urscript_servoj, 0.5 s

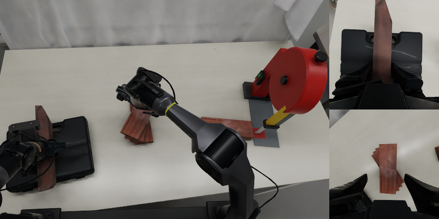R joints 44 120 -101 -12 65 73, 370 -15 145, 28 -2 -96, -43 -90 -11, 99. L joints -7 73 -25 15 29 -31, 228 297 92, 34 9 -94, 22 -98 -1, 50. Camera -9 -7 869, 44 -11 -89, -5 -99 10
servoj([0.7607, 2.0876, -1.7545, -0.2150, 1.1408, 1.2813]) # right
rq_move(1) # right
servoj([-0.1294, 1.2762, -0.4429, 0.2537, 0.5056, -0.5466]) # left
rq_move(128) # left

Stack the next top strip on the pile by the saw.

servoj([0.7287, 2.2644, -1.8163, -0.1630, 1.1557, 1.2250]) # right
servoj([-0.1294, 1.2768, -0.4411, 0.2537, 0.5056, -0.5478]) # left
rq_move(38) # left
